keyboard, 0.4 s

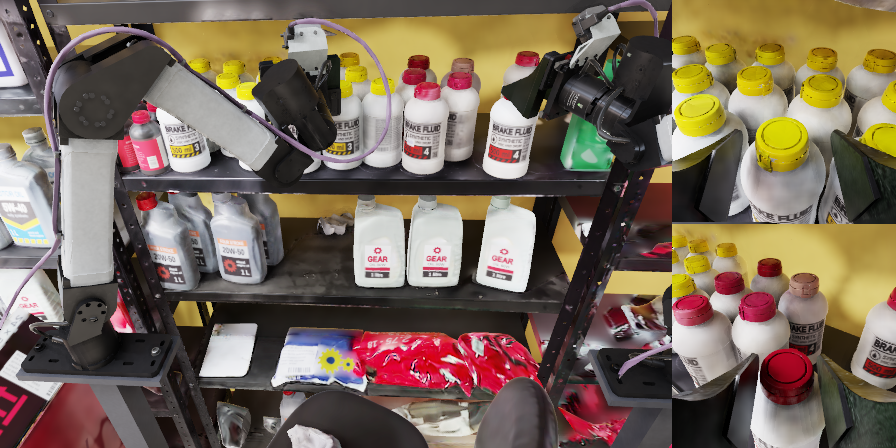R 292 291 763, -50 -15 85, 86 1 51, 48. L -82 299 803, -22 -16 96, 97 1 22, 73. Camera 450, -2 59 80, 100 4 0

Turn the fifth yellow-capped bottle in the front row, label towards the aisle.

R> d3 f1 s3 e5 z29 L> d5 r8 s24
